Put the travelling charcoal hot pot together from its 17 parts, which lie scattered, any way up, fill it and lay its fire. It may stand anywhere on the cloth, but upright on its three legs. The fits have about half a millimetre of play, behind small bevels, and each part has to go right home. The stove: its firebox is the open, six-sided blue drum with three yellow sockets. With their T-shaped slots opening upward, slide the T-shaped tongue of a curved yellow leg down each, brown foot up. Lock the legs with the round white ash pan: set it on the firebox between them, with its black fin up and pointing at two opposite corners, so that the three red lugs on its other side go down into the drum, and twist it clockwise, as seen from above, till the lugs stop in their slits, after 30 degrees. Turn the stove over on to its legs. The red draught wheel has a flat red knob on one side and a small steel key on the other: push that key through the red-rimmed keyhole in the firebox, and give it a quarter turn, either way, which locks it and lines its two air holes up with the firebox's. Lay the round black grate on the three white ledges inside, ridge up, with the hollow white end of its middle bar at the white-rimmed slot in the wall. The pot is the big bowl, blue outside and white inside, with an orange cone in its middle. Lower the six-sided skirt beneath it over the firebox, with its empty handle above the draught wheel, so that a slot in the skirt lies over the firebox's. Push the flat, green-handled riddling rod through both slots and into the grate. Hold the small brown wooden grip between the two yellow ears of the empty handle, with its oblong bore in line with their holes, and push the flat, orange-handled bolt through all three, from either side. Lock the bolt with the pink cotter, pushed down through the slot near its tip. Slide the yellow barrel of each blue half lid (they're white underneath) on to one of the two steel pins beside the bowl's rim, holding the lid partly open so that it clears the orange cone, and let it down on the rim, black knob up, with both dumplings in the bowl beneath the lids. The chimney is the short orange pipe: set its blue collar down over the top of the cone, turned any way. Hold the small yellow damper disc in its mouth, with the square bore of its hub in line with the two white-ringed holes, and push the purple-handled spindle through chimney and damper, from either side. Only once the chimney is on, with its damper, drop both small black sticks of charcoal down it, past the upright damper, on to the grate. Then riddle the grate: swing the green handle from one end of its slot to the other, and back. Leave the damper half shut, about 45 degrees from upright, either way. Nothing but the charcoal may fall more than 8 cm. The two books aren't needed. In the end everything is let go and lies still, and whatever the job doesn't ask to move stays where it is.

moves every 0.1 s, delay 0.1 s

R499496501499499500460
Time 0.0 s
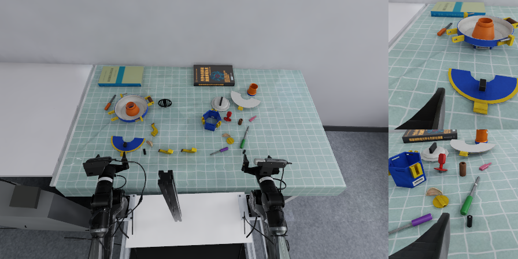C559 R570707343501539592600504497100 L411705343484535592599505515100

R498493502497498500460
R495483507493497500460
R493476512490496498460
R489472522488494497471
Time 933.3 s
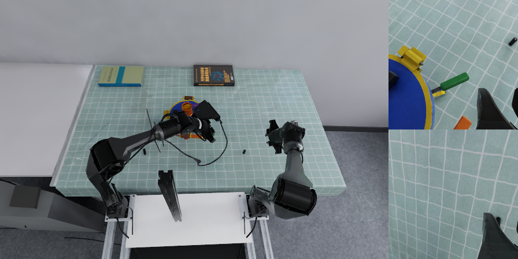C559 R586703363498592539516539409025 L522690365549579537554506416026

R512483498504489489500 L538526498503501496500
R512483498503489488500 L538529500503502496500
R512482497503489488500 L537531498502502496500
R512482497503490488500 L537532496502503496500
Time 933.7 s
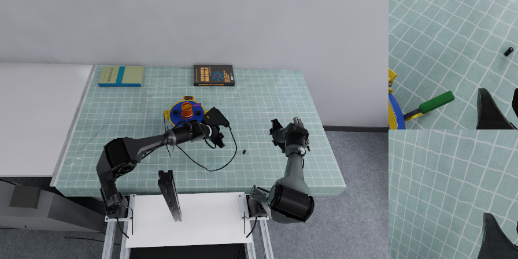C559 R590698362504590544532540414025 L532699364551577538554506416026

R512482496503490487500 L537532494502503496500
R511482496502490487500 L536533491502504496500
R512482495502490487500 L535533489501504496500
R512482495502490487500 L534533488501505495500
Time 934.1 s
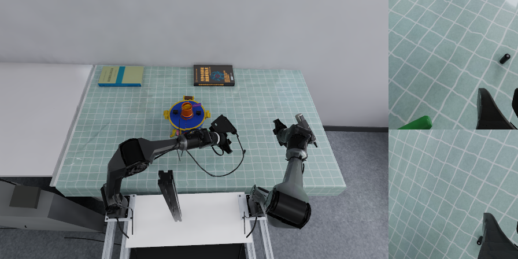C559 R594693361511587548547538420025 L542710362554575538552505415026

R512480494502489485500 L533534486500505495500
R512478493501489484500 L532534484500505496500
R511481494501491486500 L526528485500505496500
R512480492501491485500 L521522487500504497500
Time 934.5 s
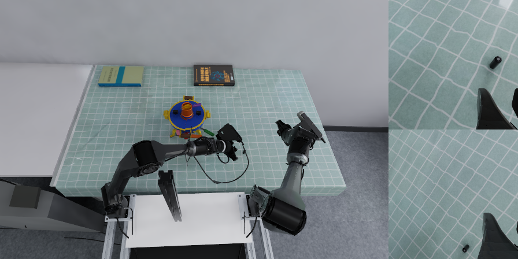C559 R598687359519583552561531427025 L551721358557574535550503413026

R513478491500489482500 L517517489500504497500
R513476490500489481500 L513511492500503498500
R512477490499490482500 L509506493501503498500
R509481491499492485500 L507503495501502498500
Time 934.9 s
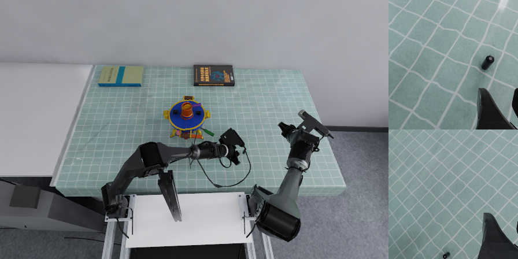C559 R602680356528578556574519435025 L554725356559573534548502412026

R507484492499494487500 L506503495
R506487493499495490500 L505504495
R506488494499496491500 L504504495
R505489495499496492500 L504504494
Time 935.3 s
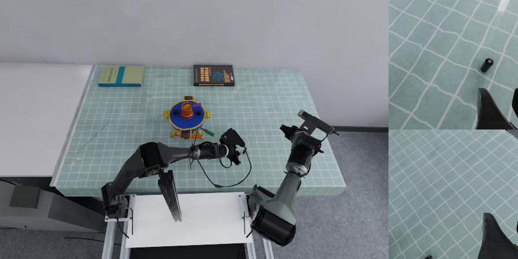C559 R604676353535574557580508441025 L555725357560572535548502412026

R504490496499497493500 L504505494
R504490496499497494500 L504505494
R504490496499497494500 L504504494
R503492497500498495500 L504505495
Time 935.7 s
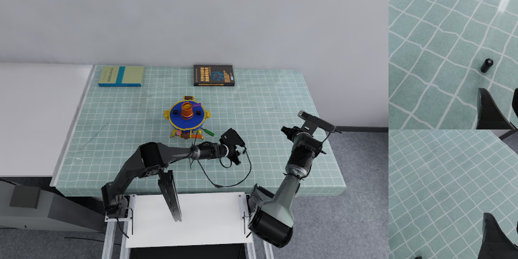C559 R605674351538572558583501444025 L555725357560572535548502412026

R501494499 L504505495
R501496501 L504505494
R501497501 L504505495
R501497501 L504505495
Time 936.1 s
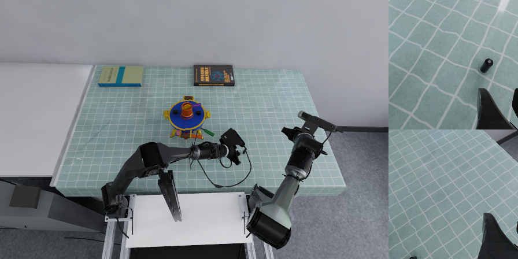C559 R605672351539571558584499445025 L555725356560572535548502412026

R501497501 L504505495
R501497501 L504505494
R501497501 L504505495
R501497501 L503504495
R501498501 L502505496
L502505496
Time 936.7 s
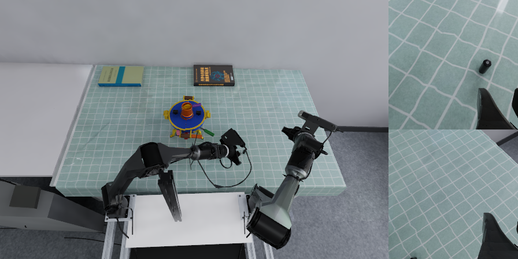C559 R605672351540571559584499445025 L555725356561572534548502412026

L502505496
L502505496
L502505496
L502505496
L501504497
L501503497
L501504497
L501503498
L500503498
L501503498
L501504498
L500504498
L500503498
L501503498
L501503498
L502504499
L504505500
L509506504
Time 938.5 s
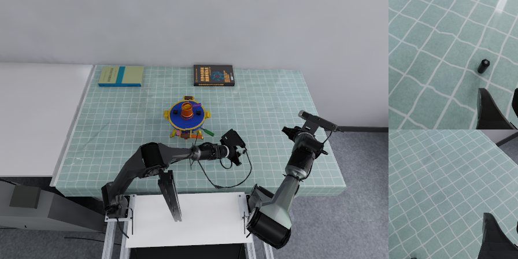C559 R605672351540570559584499445025 L556726356561572534547502412026

L513506508
L516507510
L515510512
L508509509
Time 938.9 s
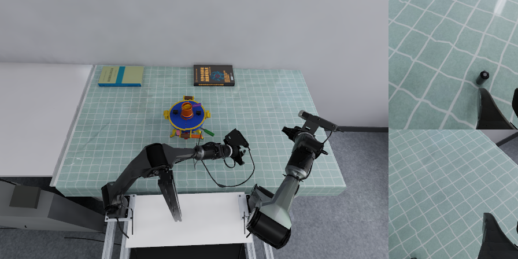C559 R605672351540570559584499445025 L561727357562571534546502411026

L506511508
L506511507
L505509507
L504509506
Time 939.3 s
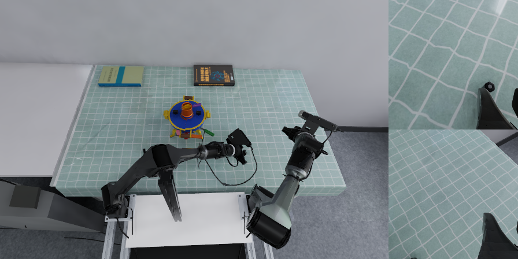C559 R605672351540570559584499445025 L564730359562571533546502411026

L503508506
L504508506
L502507505
L501507505
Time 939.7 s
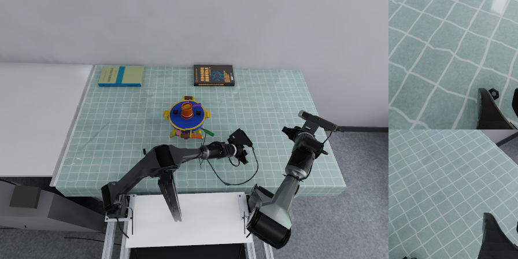C559 R605672351540570559584499445025 L566732360562571533546502411026

L501507505
L501506504
L501505504
L499504503
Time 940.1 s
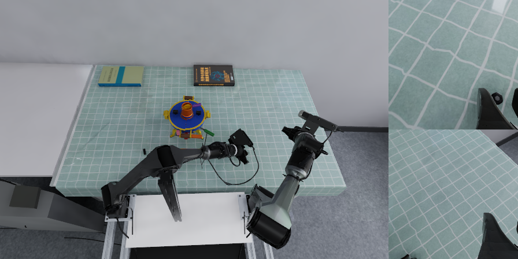C559 R605672351540570559584499445025 L567734361562571533546502411026

L499503503
L498503503
L498502502
L498502502
L498502503
L498502503
L498502502
L498503502
L498502502
L498502502
L498503502
L498503503
L498502503499499501474
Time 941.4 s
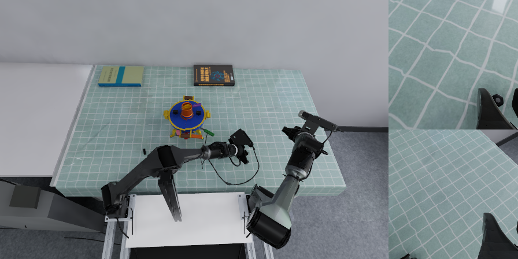C559 R605672351540570559584499445025 L567734361562571533546502411026

L498502502499499501474
L498502502499499501488
L498503502499499501491
L498502503499499501491
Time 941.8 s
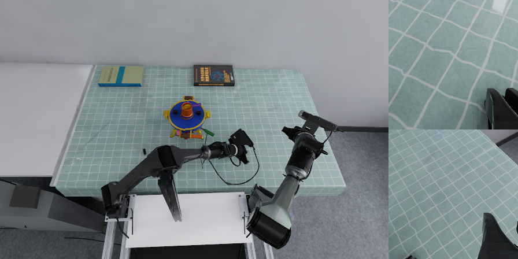C559 R605672351540570559584499445025 L567734361562571533546502411010

L498502503499499501491
L498502502
L498502502
L498502503
L498502502
L498502502
L498502502
L498502502
L498502503
L498502502
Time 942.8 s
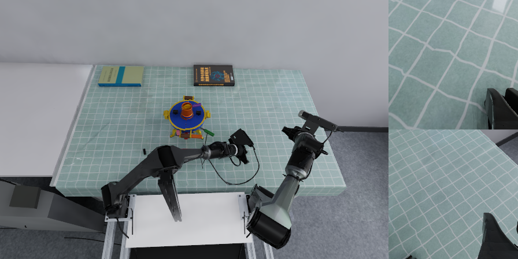C559 R605672351540570559584499445025 L567734361561572533546502411010

L498502502
L499502501
L499502501
L499502501
L499502501
L499502501
L499502501
L499502501
L499502501
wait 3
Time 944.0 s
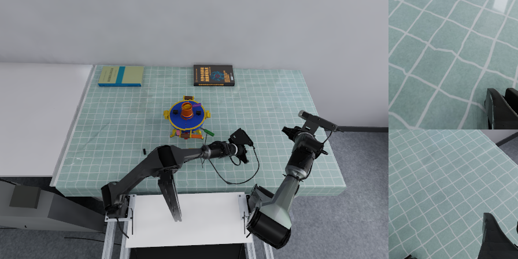C559 R605672351540570559584499445025 L567734362561572533546502411010

L499499499
L499496498
L497488498
L496481497
L495474496
L496467496
L498470496
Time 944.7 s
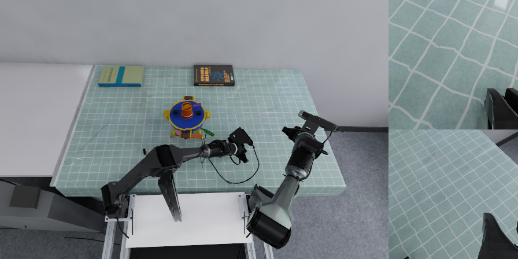C559 R605672351540570559584499445025 L565731362559573533547502412010

L498476496
L499484496
L500488496
L501490496
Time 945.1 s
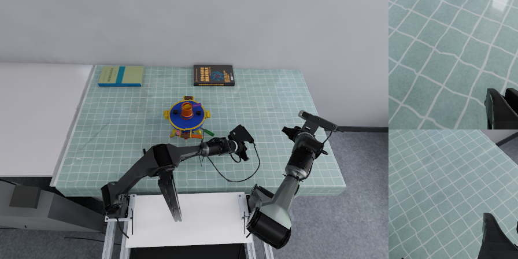C559 R605672351540570559584499445025 L565726361559573533547502412010

L501490496
L501490496
L501490497
L501490496
L501490496
L502490497
L502489497
L502489497
L502489497
L502489497
L500484499
L498480500501499498491
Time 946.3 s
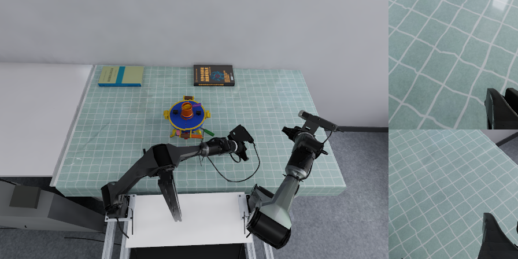C559 R606672351540570559584499445025 L564726361559573533547502412010

L491471506500496499491
L485464512500493500491
L486468513500493500491
R496501503500499502500 L483467516500491500491
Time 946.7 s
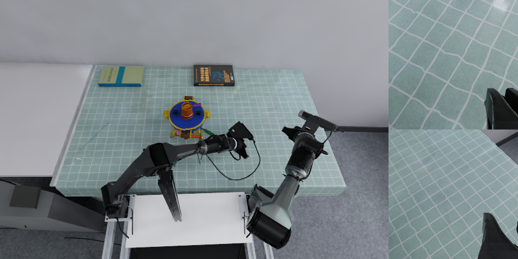C559 R606672351540570559584499445025 L562719362558574535550501413010

R493503505500497503500 L478466519500490500491
R491503506500497504500 L475467521500489500491
R484506511500494507500 L472466522500487500491
R478509516500492509500 L469469523500486500491
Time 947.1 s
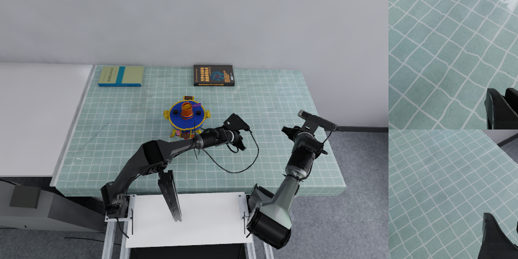C559 R605671351538570560584500446025 L555711368552576540560501420010

R475512518499491511500 L469471522501486500491
R470513519498489513500 L467472523501485500491
R467513519498488514500 L464474522501484500491
R466512519499488514500 L464476520501484501491
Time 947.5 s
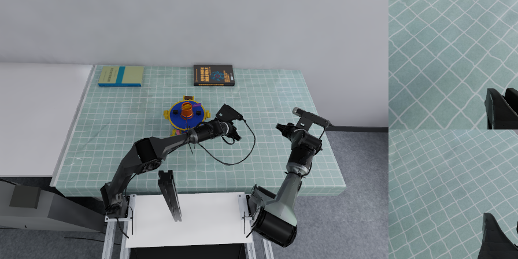C559 R597674357525573564589508455025 L545703376545576547572501430010

R464511518499488514500 L463476519501484501491
R463511517499488515500 L462476519501484500491
R463510516498488514500 L463476518502485500491
R462510514498488515500 L462476517502484500491
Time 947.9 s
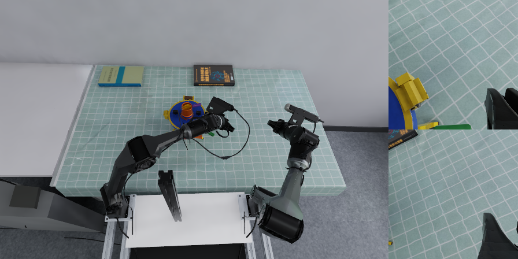C559 R587676363507575566592521466025 L534696382535577554583502444010

R460509514498488515500 L461476516502484500491
R462507512498489515500 L462477515502485499491
R460506511498488515500 L461477514503484499491
R458505511498488516500 L459476514503483499491
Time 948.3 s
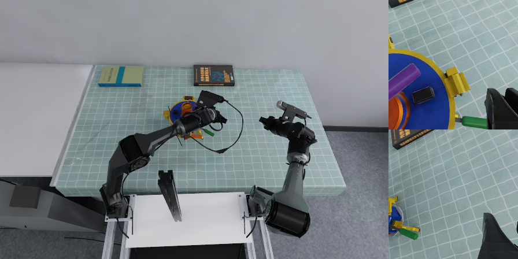C559 R576678368489575566591534477025 L523689387526576560591502458010

R460504510498488515500 L462478512503484499491
R459503508498489515500 L461477511503484499491
R458501508498488516500 L459477511504484499491
R460500506498489515500 L461478509504485499491
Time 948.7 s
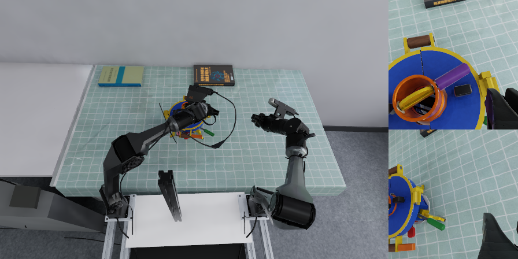C559 R565679371470572562587547487025 L511682391516574565597501475010

R457499506498488516500 L462479508504485499491
R454497506498488518500 L461480507504484498491
R461497504498490515500 L469484506504487499491
R461495503498490516500 L476490504504490499491
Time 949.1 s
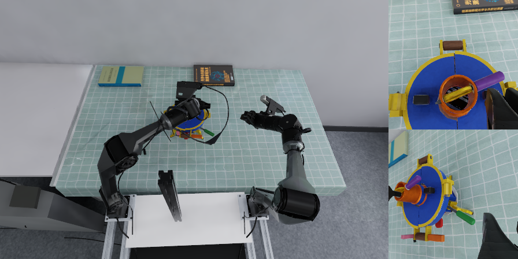C559 R553678374452566558580560496025 L500677393506572569600500491010

R461495502497490516500 L482495503503493500491
R462495501497490515500 L485498503502495500491
R466494500498491514500 L489500503502496500491
R471495499498492512500 L493500502502498500491
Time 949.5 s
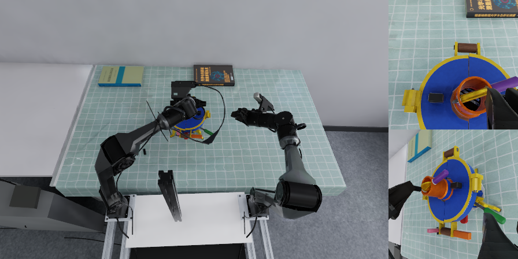C559 R542677376439559553570571502025 L495676394502571570600500498010

R476495499498493511500 L495500502
R479496499498494509500 L497499502
R482497498498495508500 L499498502503500499491
R484497498498495507500 L499496502503500499491
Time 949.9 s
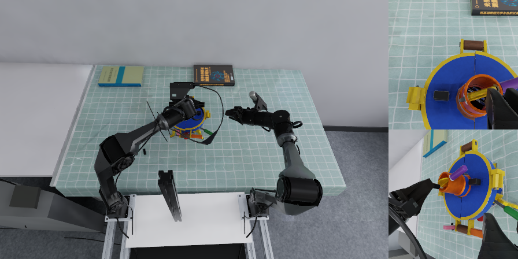C559 R536676377431553550563577505025 L493678394500572569600501500010

R485497498498495506500 L499496502503500499491
R485498498498495506500 L500496502503500499491
R485497498498496506500 L500497503503500499491
R488498497498496506500 L500496503503500499491
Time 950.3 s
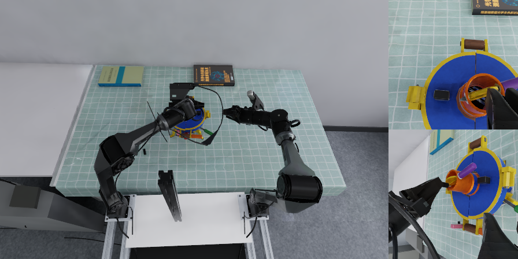C559 R533675377428550548560580506025 L493679394500572569600500500010

R491498497499497505500 L500496502503501500491
R493499497499497503500 L500495502503501500491
R494500497498498503500 L500495502503501500491
R494501497498498503500 L500495502503501499491
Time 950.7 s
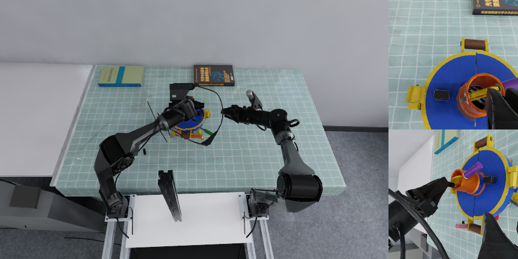C559 R532674377426548547558581507025 L493679394499572569600500500010

R494501497498498502500 L500495502503501499491
R494501497498498502500 L500494502503500499491
R495501497498498502500 L500494502503500499492
R495501497498498502500 L500494502503500499491
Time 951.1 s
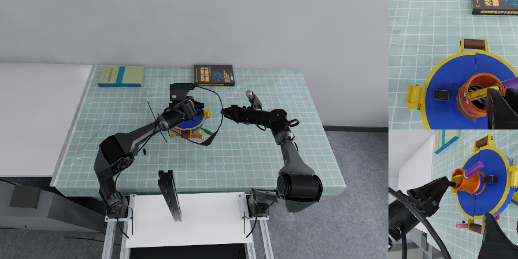C559 R531674377426548547558581507025 L493679394500572570600500500010

R495501498498498502500 L500494502503500500491
R496501498498498502500 L500494502503501500491
R496501498498498502500 L500494502503501500492
R495501497498498502500 L500494502
R495501497498498502500 L500494502
R495501497498498502500 L500494502
R495501497498498502500 L500495501
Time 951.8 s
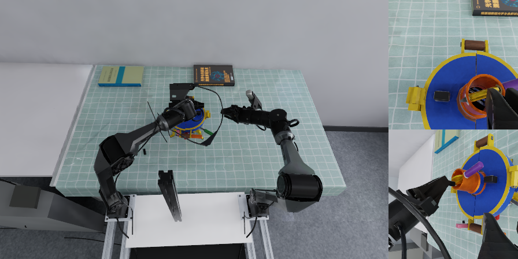C559 R531674377426548547558581507025 L493679394499571570600500500010

R495501497498498502500 L501497501
R496501498498498502500 L501499500
R497501499
hold
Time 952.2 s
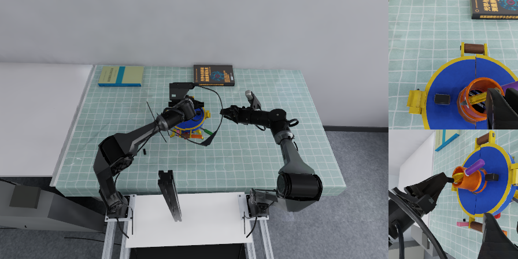C559 R531674377425548545557582507025 L493678394500570571600500500010

hold
hold
hold
hold
L501500499
